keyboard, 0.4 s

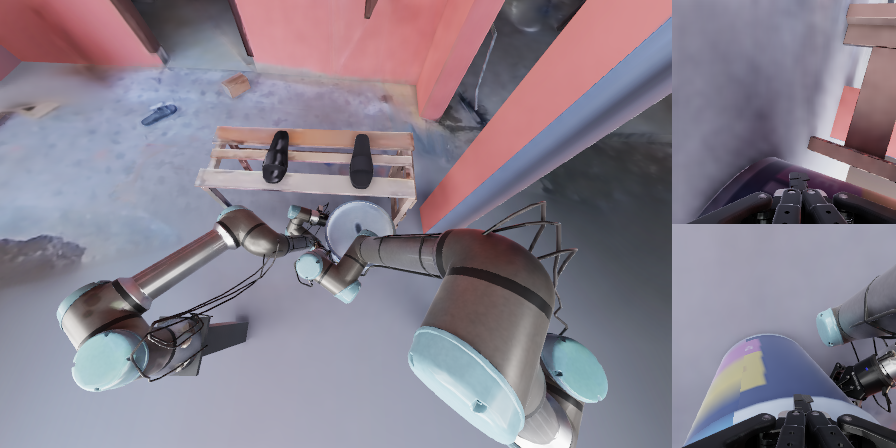R -39 878 223, 13 93 35, -55 -22 80, 0. L 40 1130 454, 89 45 -8, 46 -85 24, 0. Camera 1178, 0 92 38, 100 1 0

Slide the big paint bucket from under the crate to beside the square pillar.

R> d6 f2 w3 x1 L> d4 s5
